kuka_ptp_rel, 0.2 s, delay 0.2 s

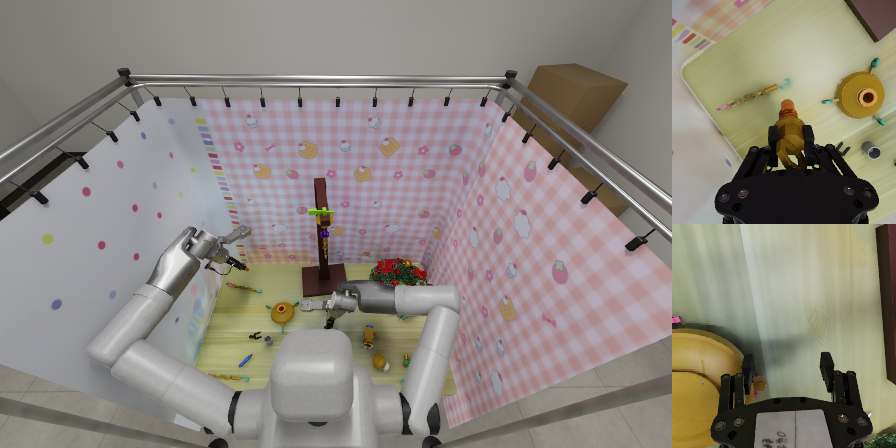R joints 102 28 -115 -110 82 53 2, 369 -2 90, 19 25 -95, 98 -9 17, 61. L joints -140 55 137 -86 -83 63 -33, 498 345 287, 35 -15 -92, -52 -85 -6, 22. Camera -113 -31 1173, 69 0 -72, 0 -100 1

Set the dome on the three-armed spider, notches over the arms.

R: PTP_REL {A1 5.77, A2 0.43, A3 -6.21, A4 -2.27, A5 -7.64, A6 -5.82, A7 7.76}
R: GRIP(62.1)
L: GRIP(10.3)
